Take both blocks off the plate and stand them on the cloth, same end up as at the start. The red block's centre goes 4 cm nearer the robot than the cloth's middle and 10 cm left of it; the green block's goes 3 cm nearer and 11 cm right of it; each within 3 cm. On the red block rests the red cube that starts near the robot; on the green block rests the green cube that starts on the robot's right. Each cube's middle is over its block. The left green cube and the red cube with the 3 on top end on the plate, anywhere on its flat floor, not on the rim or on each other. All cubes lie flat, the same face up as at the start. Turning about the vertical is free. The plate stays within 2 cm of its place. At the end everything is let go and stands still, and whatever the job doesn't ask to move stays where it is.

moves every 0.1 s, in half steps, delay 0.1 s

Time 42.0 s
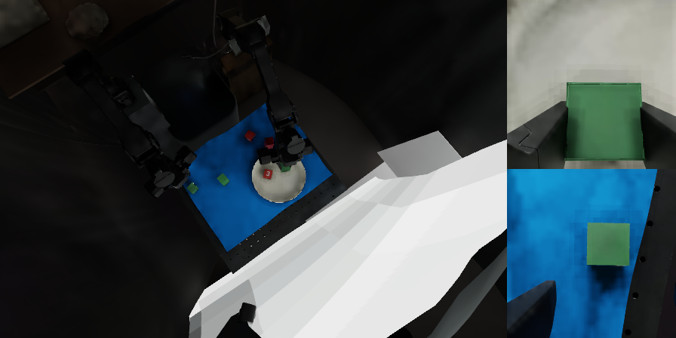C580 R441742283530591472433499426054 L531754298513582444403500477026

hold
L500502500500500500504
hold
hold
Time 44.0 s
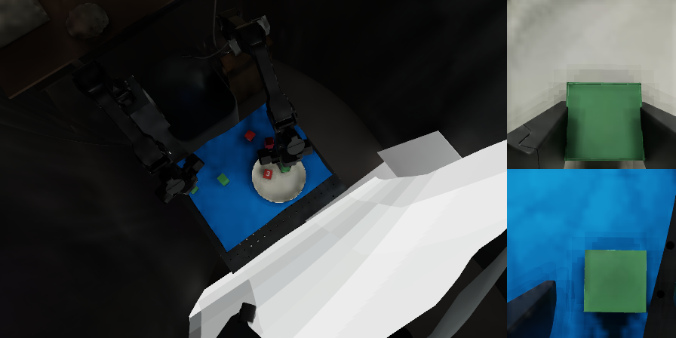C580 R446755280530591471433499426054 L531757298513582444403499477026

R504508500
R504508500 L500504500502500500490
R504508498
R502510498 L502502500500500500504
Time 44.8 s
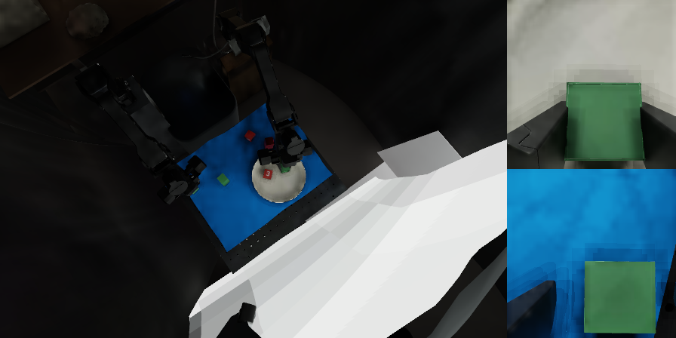C580 R447758279529591471432499426054 L531757298513582444403499477026

L500502500500500500504
hold
L500500500500500500490
hold
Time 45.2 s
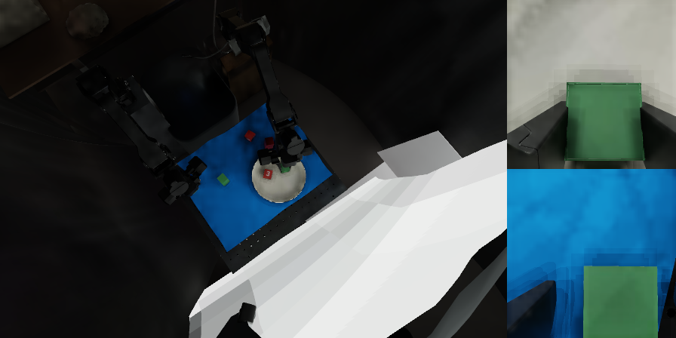C580 R447759278529591471432499426054 L531758298513582444403500477026

L500502502502500500504
hold
L500498498500500500490
hold
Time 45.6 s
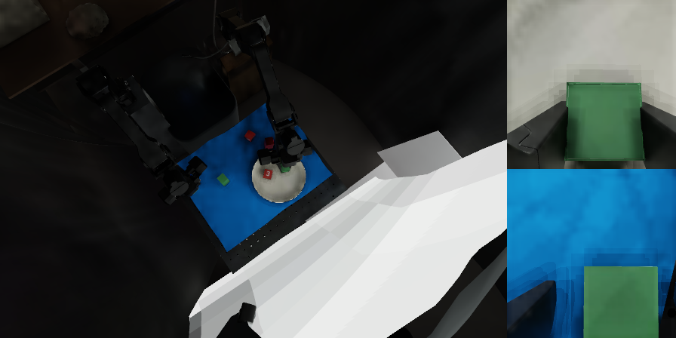C580 R447759278529591471432499426054 L531757298513582444403499477026

L502500500500500500504
hold
hold
R500500500500500500463 L500502500500500500519
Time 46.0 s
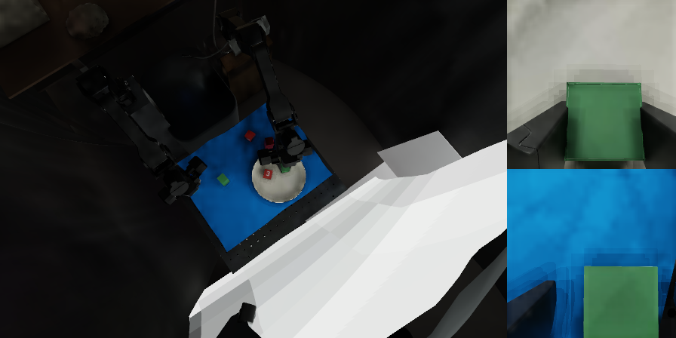C580 R447759278529591471432499426054 L531757298513582444403500477026

R500498500500500498463 L500502500500500500519
R500500500500500500477 L500502500500500500512
R500500502500500500493
R498500500500500500493
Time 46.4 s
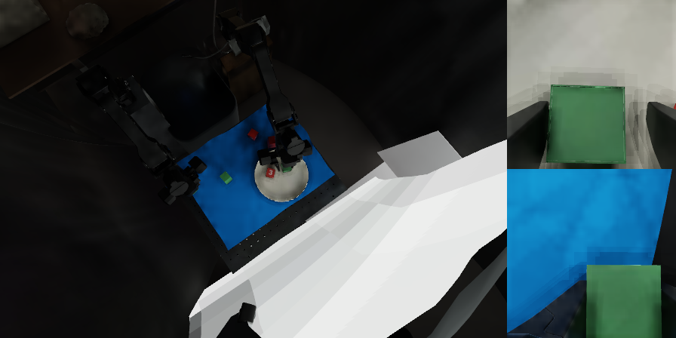C580 R447759278530591471432499427025 L531757298513582444403500477045

R500500500500500500493
hold
R498488500 L500490502
R498476500 L498478502
R498468500 L500468502
R498468500 L500464500
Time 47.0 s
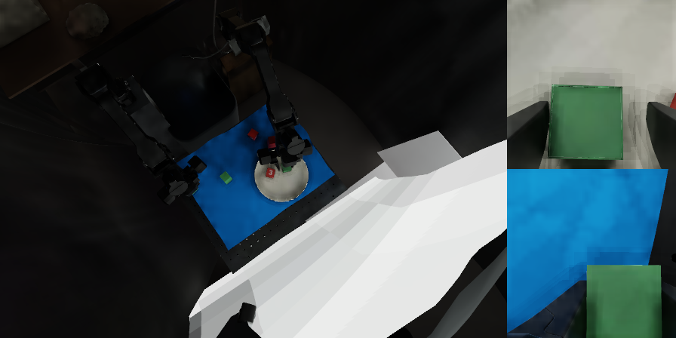C580 R447755278530591471432499427025 L531754298513582444403500477045

R500470502 L500466500
R498474500 L500470500
R498474500 L500470500
R498470502 L500470502
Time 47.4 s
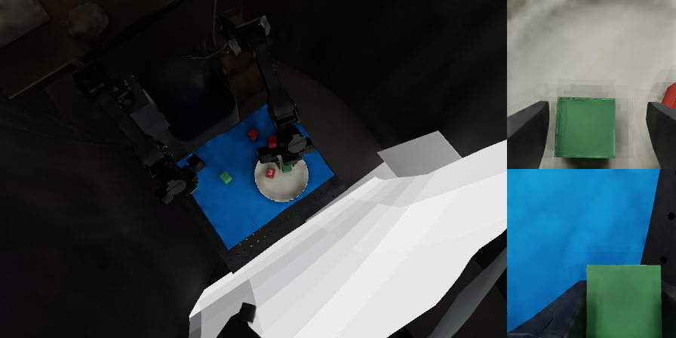C580 R447750278530591471432499427025 L531749298513582444403499477045

R498468500 L500468502
R498470500 L500468502
R498470500 L500468500
R500474502 L500470500
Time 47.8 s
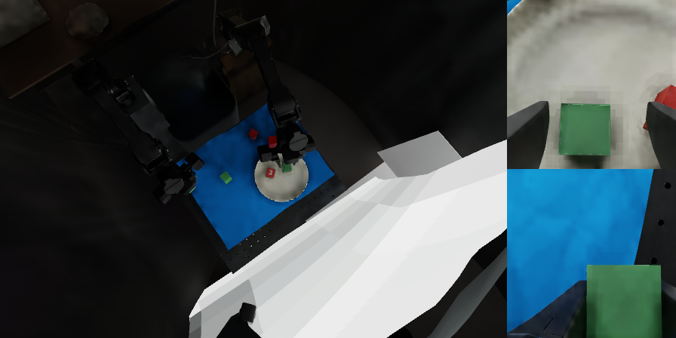C580 R447744278530591471432499427025 L531743298513582444403500477045

R500484502 L500484500
R498494500 L500496500
hold
hold
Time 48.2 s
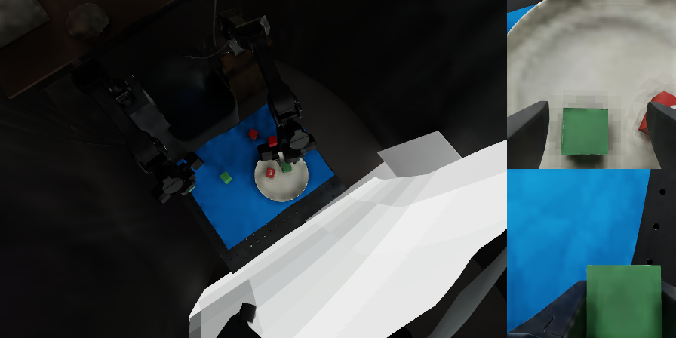C580 R447742278530591471432499427025 L531741298513582444403500477045

hold
R518498502
R566494511500494500490
R618490528502490500490
R646490545502488498490
R636494552500490498490
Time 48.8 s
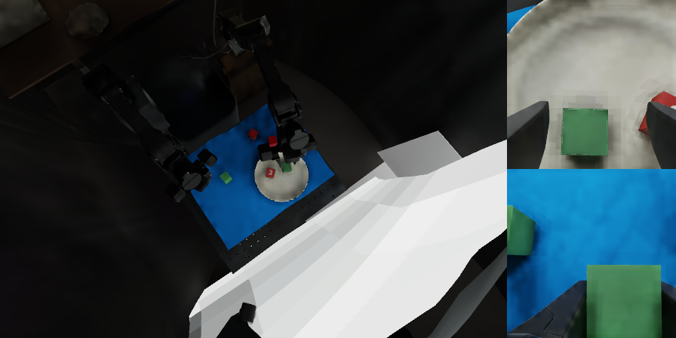C580 R467740283532591473436499423025 L531741298513582444403500477045

R591500540500492500490
R536502516
R506500501
hold
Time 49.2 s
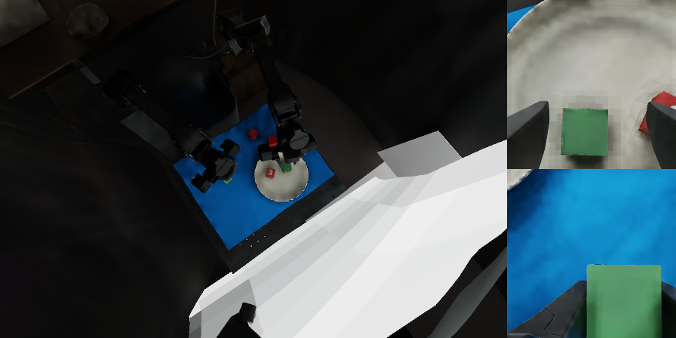C580 R478740288532591474439500421025 L531741298513582444403500477045

hold
hold
L497500506502504500500
L486500520506512499500
L474502539510524497500
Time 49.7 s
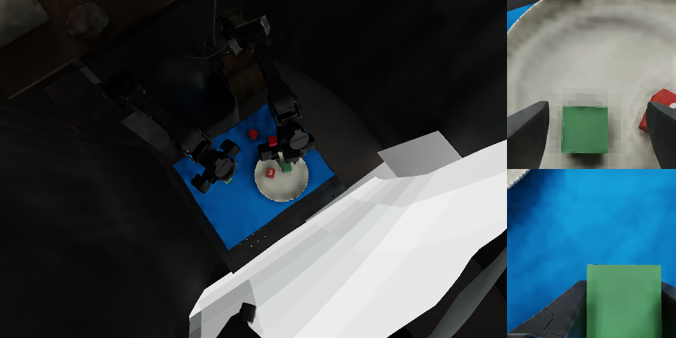C580 R478740288532591474439499421025 L530741300512583445402500480045

L460502559512536497500
L448504576514546497500
L439506589514552497500
L436506597512554497500
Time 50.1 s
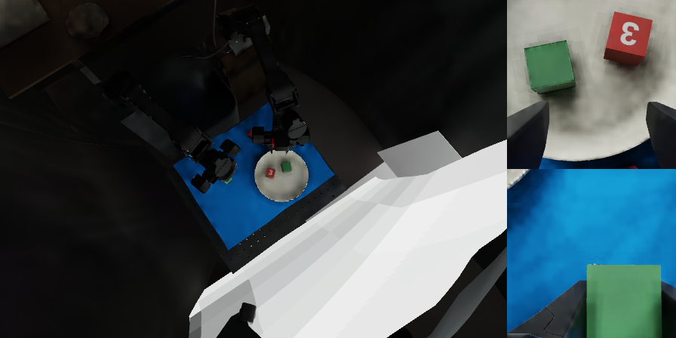C580 R478740288532591474439499421025 L521741314497587451400502510045

L434510600508554499500
L436512595506548501500
L443510585504542502500
L455508567502532502500
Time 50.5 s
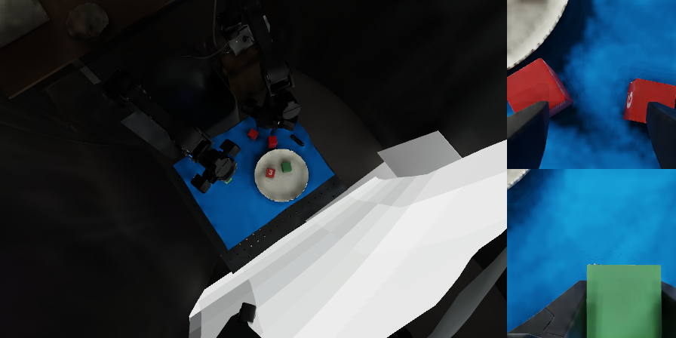C580 R478740288532591474439499421025 L509742333481589458409500542045

L472504541500520500500
L490500517500508500500
L496500502
hold
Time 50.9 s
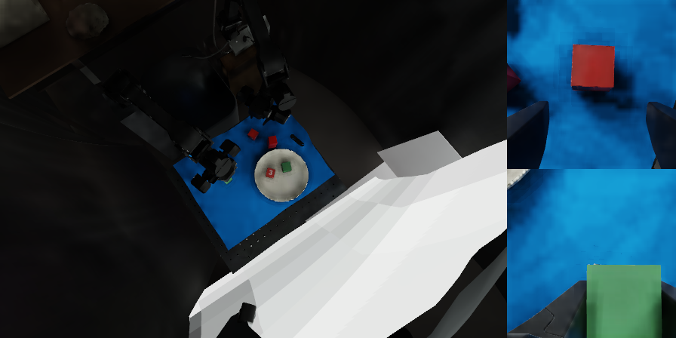C580 R478740288532591474439499421025 L505742338477589460413500550045

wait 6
R500502500 L500510496
R500506502 L495520489
R500506500 L493528487
R500504498 L495526487500502500500
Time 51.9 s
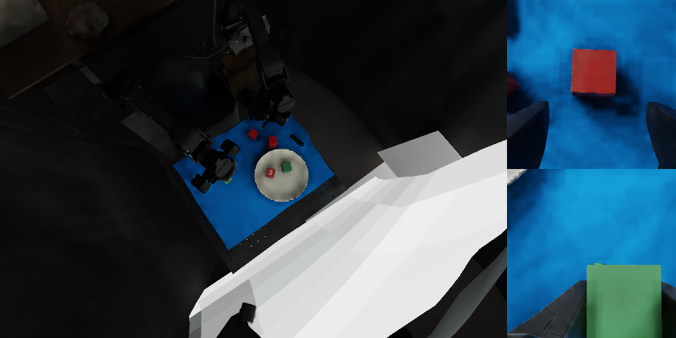C580 R478741288532591474439499421025 L504745337476588460414500551045

R500504500 L495526489
R500504500 L495524489
R500504500 L495522490
L497512494
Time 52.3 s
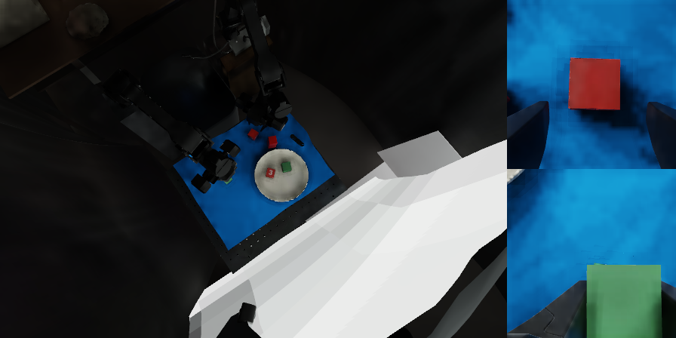C580 R478742288532591474439499421025 L503749334476588460414500551045

R500502500 L498512496
R500502500 L497514492
R500504500 L497518492500502500500
R500502500 L497516494
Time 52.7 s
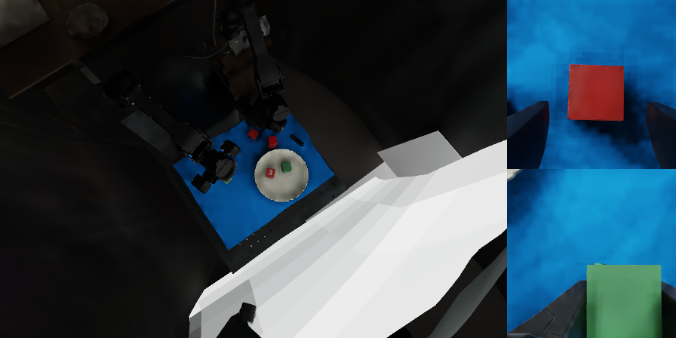C580 R478742288532591474439499421025 L502752333476588460414500552045

R500502500 L498512496
R500502500 L495512494
R500502500 L497510494
L498510496
